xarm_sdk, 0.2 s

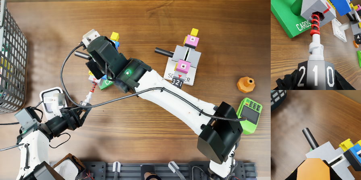R 373 172 215, 58 50 -64, 65 -76 0, 20. L 222 226 98, 63 -67 -39, -23 -65 72, 40. Camera 30 32 906, 30 1 -95, 0 -100 -1
right.set_servo_cartesian([372.5, 172.1, 214.8, -179.9, -49.9, 40.3])
right.set_gripper_position(164)
left.set_servo_cartesian([221.6, 225.8, 98.0, 118.6, -34.6, 26.5])
left.set_gripper_position(331)

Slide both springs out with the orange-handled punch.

right.set_servo_cartesian([374.7, 170.3, 211.8, -181.0, -49.8, 40.5])
right.set_gripper_position(0)
left.set_servo_cartesian([221.6, 225.7, 97.9, 118.5, -34.5, 26.4])
left.set_gripper_position(200)
